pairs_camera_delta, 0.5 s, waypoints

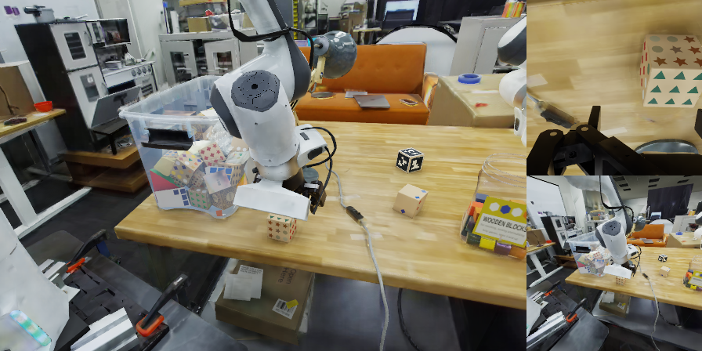R 71 69 681, 24 56 80, -91 -15 38, 87. Camera 485, -6 -87 -49

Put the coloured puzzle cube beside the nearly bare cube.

position x=-31 y=+0 z=-11 rotation rx=+0.5 ry=-0.1 rz=+0.0 grip=+1
